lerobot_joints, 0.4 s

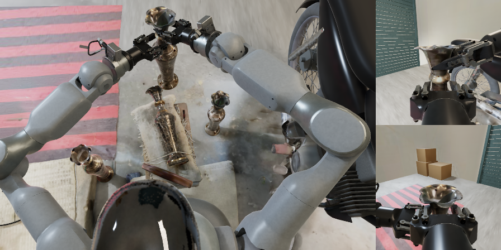R joints -107 -60 78 83 124 -11 -9, 709 17 798, 66 66 -34, 70 -71 0, 49. L joints -26 -44 48 -90 -86 21 1, 706 10 745, 70 -69 -20, -70 -71 0, 50. Camera 43 -43 1472, 40 -3 -92, -3 -100 1
{"right_j1.pos": -106.7, "right_j2.pos": -60.3, "right_j3.pos": 77.9, "right_j4.pos": 83.0, "right_j5.pos": 124.5, "right_j6.pos": -10.8, "right_j7.pos": -8.7, "right_grip.pos": 51, "left_j1.pos": -26.1, "left_j2.pos": -43.8, "left_j3.pos": 48.3, "left_j4.pos": -89.8, "left_j5.pos": -85.8, "left_j6.pos": 20.7, "left_j7.pos": 1.4, "left_grip.pos": 51}

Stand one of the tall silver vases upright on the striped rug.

{"right_j1.pos": -106.6, "right_j2.pos": -60.4, "right_j3.pos": 77.8, "right_j4.pos": 83.0, "right_j5.pos": 124.5, "right_j6.pos": -10.8, "right_j7.pos": -8.7, "right_grip.pos": 92, "left_j1.pos": -26.1, "left_j2.pos": -43.9, "left_j3.pos": 48.3, "left_j4.pos": -89.7, "left_j5.pos": -86.0, "left_j6.pos": 21.1, "left_j7.pos": 1.4, "left_grip.pos": 9}
